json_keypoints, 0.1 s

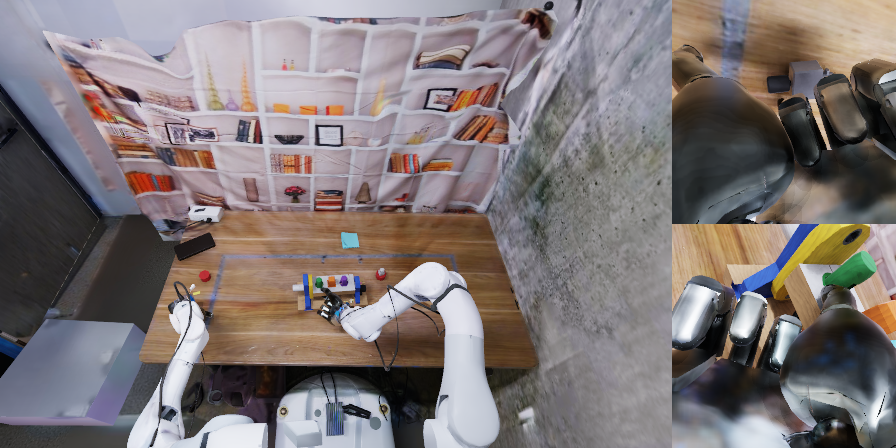R 543 52 99, 90 43 -11, 11 2 99, 27, tips 43 -149 238, 44 -186 237, 36 -146 143, 59 -145 137, 72 -151 119. L 494 528 28, -10 -18 -98, 50 84 -21, 92, tips -56 123 225, -58 232 222, -21 159 126, 2 160 127, 18 171 111. Camera -65 37 1289, 62 -3 -78, -2 -100 2
{"right": {"points": [435.4, 0.4, 111.8, 540.6, 51.3, 75.8, 545.7, 52.0, 122.6], "thumb": [43.0, -148.6, 237.8], "index": [44.2, -185.5, 237.2], "middle": [36.0, -145.8, 142.9], "ring": [59.4, -145.4, 137.5], "little": [71.8, -151.1, 118.6]}, "left": {"points": [505.8, 549.7, 145.7, 521.7, 575.0, 16.8, 465.6, 481.3, 39.9], "thumb": [-56.3, 123.0, 225.2], "index": [-57.7, 231.6, 221.8], "middle": [-20.7, 159.5, 126.4], "ring": [1.8, 160.0, 126.6], "little": [18.1, 171.4, 111.1]}}

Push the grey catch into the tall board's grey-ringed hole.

{"right": {"points": [435.3, 0.5, 111.9, 542.1, 51.5, 89.3, 544.3, 51.8, 109.1], "thumb": [43.1, -148.5, 237.8], "index": [44.2, -185.4, 237.1], "middle": [35.9, -145.9, 142.7]}, "left": {"points": [501.6, 543.1, 144.5, 517.8, 569.1, 15.3, 460.5, 473.9, 39.0], "thumb": [-56.2, 123.3, 225.3], "index": [-57.5, 231.2, 221.9]}}
